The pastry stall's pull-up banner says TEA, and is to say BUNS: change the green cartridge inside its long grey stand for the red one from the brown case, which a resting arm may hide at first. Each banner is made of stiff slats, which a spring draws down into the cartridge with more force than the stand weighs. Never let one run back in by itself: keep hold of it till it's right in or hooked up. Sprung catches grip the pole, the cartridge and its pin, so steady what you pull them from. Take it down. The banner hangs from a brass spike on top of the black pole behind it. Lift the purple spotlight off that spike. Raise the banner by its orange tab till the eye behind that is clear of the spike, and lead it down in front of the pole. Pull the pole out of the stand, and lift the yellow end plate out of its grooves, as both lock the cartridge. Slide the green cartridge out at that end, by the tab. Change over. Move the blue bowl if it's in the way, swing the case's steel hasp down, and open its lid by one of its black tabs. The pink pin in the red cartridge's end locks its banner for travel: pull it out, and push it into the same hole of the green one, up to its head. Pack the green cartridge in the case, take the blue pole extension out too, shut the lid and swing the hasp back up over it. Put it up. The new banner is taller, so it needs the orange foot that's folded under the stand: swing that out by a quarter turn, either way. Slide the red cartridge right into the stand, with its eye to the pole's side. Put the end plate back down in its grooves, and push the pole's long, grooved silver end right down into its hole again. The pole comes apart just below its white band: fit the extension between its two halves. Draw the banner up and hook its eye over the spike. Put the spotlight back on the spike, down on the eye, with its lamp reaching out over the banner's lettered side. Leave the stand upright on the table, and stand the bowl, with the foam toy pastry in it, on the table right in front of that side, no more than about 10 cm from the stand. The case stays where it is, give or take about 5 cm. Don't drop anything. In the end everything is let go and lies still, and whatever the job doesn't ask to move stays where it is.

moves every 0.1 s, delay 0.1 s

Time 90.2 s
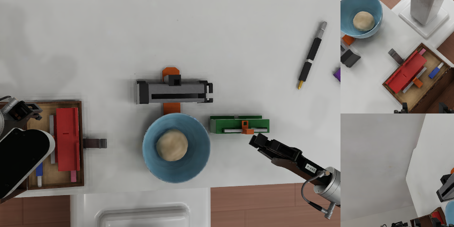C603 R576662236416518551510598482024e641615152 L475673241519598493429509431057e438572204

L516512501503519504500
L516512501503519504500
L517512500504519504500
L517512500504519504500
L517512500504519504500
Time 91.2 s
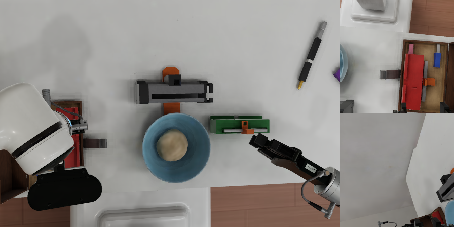C603 R576662236416518551510598482024e641615152 L489685241502600499401502488059e448579216

L503510501501503501500
L502511500
L501510500500502500500
L501509500
L501508500501502501500
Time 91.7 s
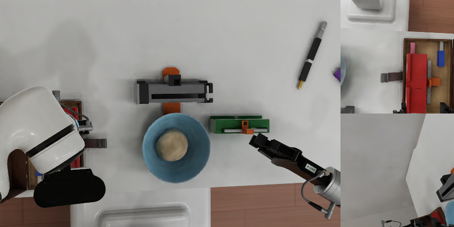C603 R576662236416518551510598482024e641615152 L491690241501600499400501494059e450582217

L501508500
L501508500500502500500
L501505500
L500502500
hold
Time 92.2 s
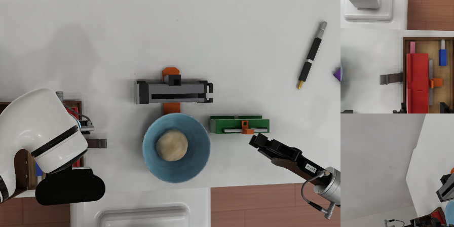C603 R576662236416518551510598482024e641615152 L491693241500600500400500496059e452585217

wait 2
L500512500
L500521500
L500521499
L501513500
L501511500
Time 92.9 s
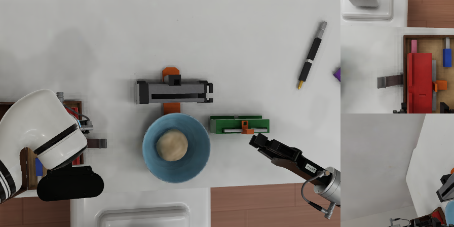C603 R576662236416518551510598482024e641615152 L491699241500600500400500496059e453588217

L500511500
L500510500
L500507500
L500507500
L500508500
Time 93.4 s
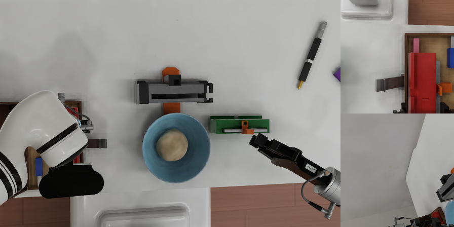C603 R576662236416518551510598482024e641615152 L491704241501600500400501496059e455591216

L500508501
L500506501
L500503500501501501460
L500501500501501501460
L501500499500500500460
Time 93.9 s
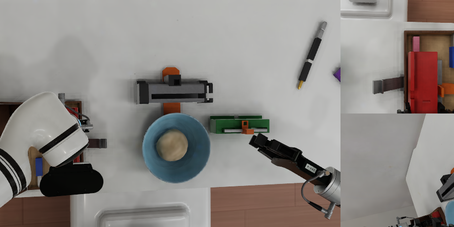C603 R576662236416518551510598482024e641615152 L491707241500600501400500496045e456593216

L501500499500500500460
L501500499500500500460
L501500500500500500460
hold
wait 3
L500485500
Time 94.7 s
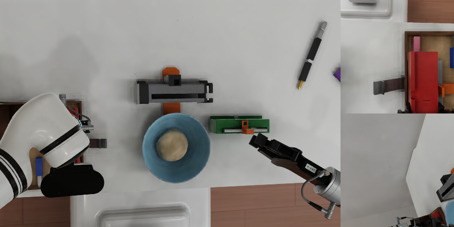C603 R576662236416518551510598482024e641615152 L491707241500600501400500496044e456593216

L500470500
L499472503
L499472503500499500490
L501467501500497500490
L502472503
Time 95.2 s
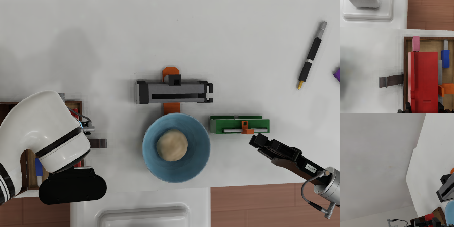C603 R576662236416518551510598482024e641615152 L492694241500600500400500495044e453586218

L507481504499492501490
L513484505498484501490
L520487508498482500490
L518491506498482501490
L519492506498482501490
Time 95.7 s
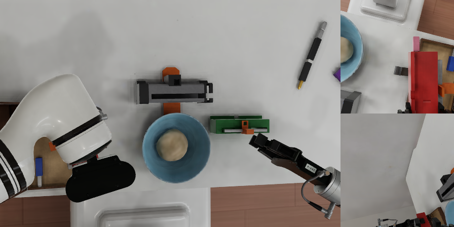C603 R576662236416518551510598482024e641615152 L497685243498600498404498471044e456582222

L519491506498482500490
L519491507498482500490
L518492506498482501490
L519492506498482501490
L519491506497482500490
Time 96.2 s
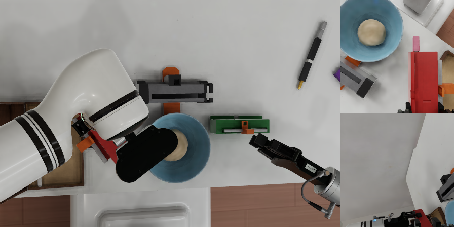C603 R576662236416518551510598482024e641615152 L506681246498600494421495439044e464582227

L519491506497482500490
L519491506498482501490
L520491505498482501490
L519492506498482501490
L519492506498482501490
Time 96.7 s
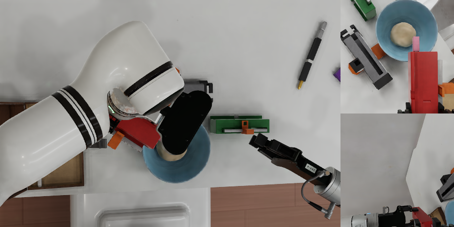C603 R576662236416518551510598482024e641615152 L515677249499599489447490416044e472582231

L519491505498482500490
R491502505 L519491505498483500490
R481504511 L518491506497482501490
R474503513 L520491506497482501490
R474503514 L520491506498482500490
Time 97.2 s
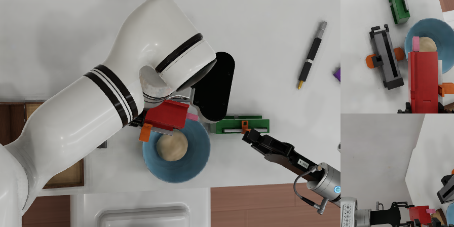C603 R572663239416519551510598481024e640616154 L524673252501599485480486403044e481581233

R474504514 L519492505498482500490
R475504514 L518492506498482501490
R485502508 L519491506498482501490
R494500503 L520491505498482500490
L512494503499490500490
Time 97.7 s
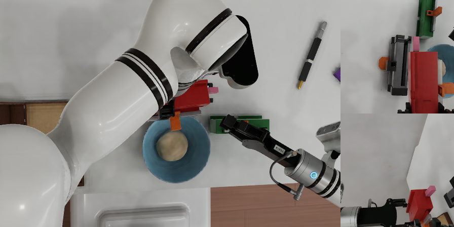C603 R562665245416518551510598482024e635620158 L533669255505598483515483403044e489579235

L511495502499491500490
L512494503498488500490
L513494504499489500490
L508496502499494500490
L507497501499496499490
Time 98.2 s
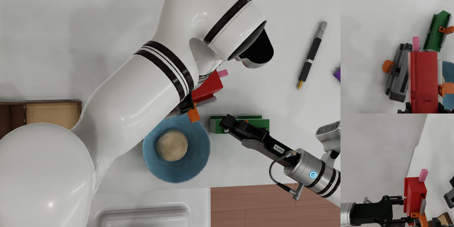C603 R562665245416518551510598482024e635620158 L538667257507598483533481408044e494578235

L507496501499494500490
L508496502499493500490
L509496502499493500490
L508496502499493500490
L507496501500496499490
